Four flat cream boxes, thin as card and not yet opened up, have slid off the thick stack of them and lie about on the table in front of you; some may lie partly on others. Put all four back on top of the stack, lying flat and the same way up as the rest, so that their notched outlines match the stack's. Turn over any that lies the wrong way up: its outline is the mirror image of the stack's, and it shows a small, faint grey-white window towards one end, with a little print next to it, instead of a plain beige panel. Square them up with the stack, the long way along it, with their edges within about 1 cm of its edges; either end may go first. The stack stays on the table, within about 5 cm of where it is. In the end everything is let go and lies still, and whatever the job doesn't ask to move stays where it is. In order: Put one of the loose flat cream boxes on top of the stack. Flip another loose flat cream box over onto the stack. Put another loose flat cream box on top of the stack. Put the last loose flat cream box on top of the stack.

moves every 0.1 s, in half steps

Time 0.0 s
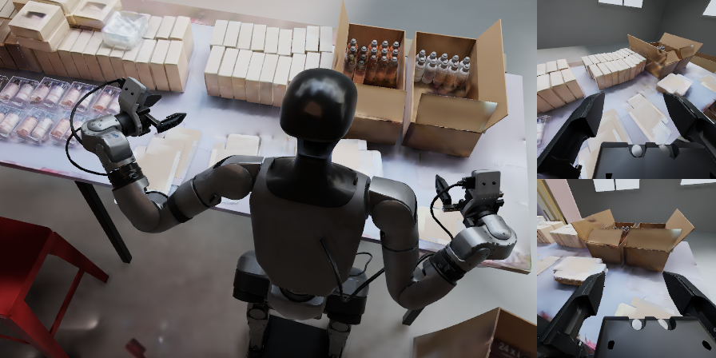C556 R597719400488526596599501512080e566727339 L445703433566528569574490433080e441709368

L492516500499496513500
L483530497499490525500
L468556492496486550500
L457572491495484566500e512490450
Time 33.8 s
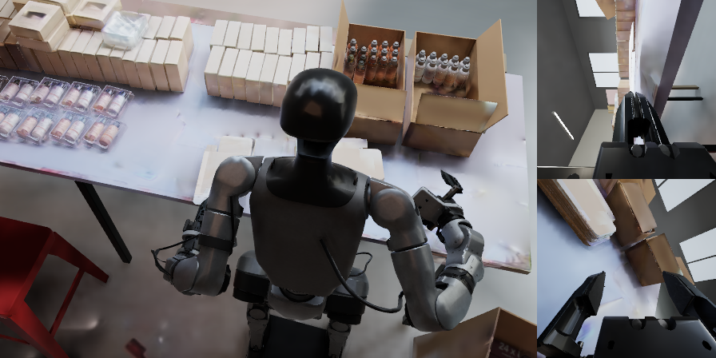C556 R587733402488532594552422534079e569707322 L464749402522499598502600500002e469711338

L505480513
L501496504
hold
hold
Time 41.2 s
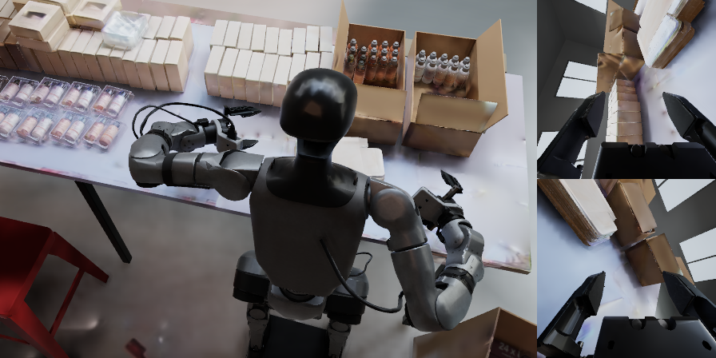C556 R587733402488532594552422534080e569707322 L491731441591520537494593464078e438699391

hold
hold
hold
hold
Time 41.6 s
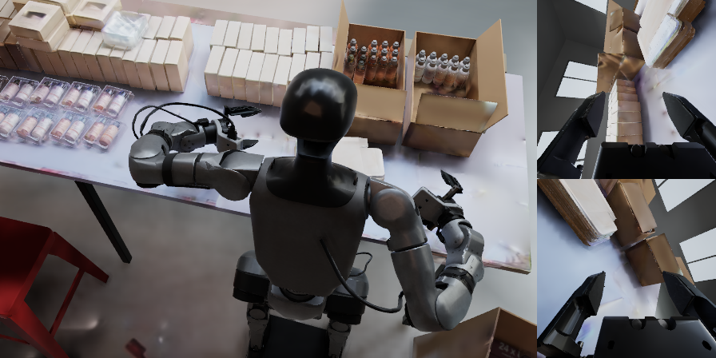C556 R587733402488532594552422534080e569707322 L491731441591520537494593464078e438699391

hold
hold
hold
hold
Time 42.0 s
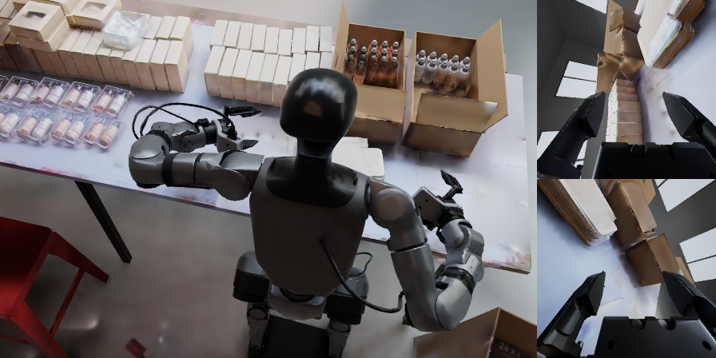C556 R587733402488532594552422534080e569707322 L491731441591520537494593464078e438699391

hold
hold
hold
hold
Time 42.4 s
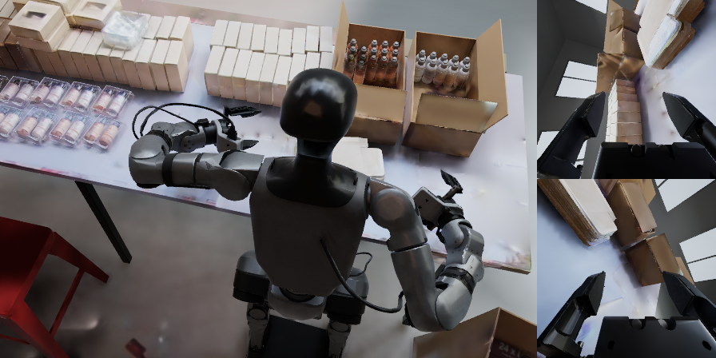C556 R587733402488532594552422534080e569707322 L491732441591520537494593464078e438699391

done
